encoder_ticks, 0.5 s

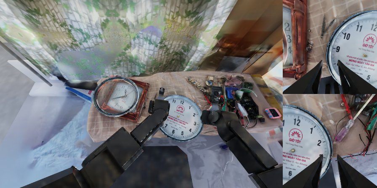R joints 9 29 15 -95 -32 -27 59, 410 -332 68, 29 -7 -95, -21 -98 1, 38. L joints 12 9 -47 71 6 34 -67, 465 -72 69, 28 -7 -96, -22 -98 1, 41. Torso joints 122. Base. Camera 216 26 686, 50 -1 -87, -1 -100 0
2153,2381,2218,972,1689,1740,2721,38,2180,2152,1518,2852,2116,2436,1286,41,122,0,0,2048

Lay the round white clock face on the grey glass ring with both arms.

2153,2375,2218,1022,1684,1759,2686,40,2195,2144,1498,2801,2173,2445,1340,41,122,0,0,2048
